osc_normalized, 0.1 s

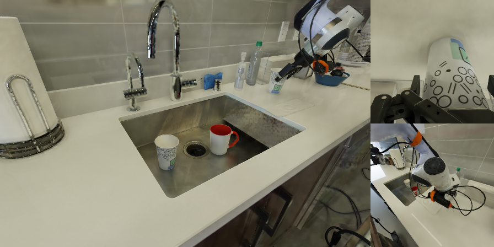R 614 -262 71, 53 6 -84, -9 100 1, 84. Camera 96 600 336, 73 -44 -52, -50 -86 2

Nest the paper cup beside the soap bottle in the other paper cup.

[0.001, 0.003, -0.004, 0.000, 0.000, 0.000, -0.99]
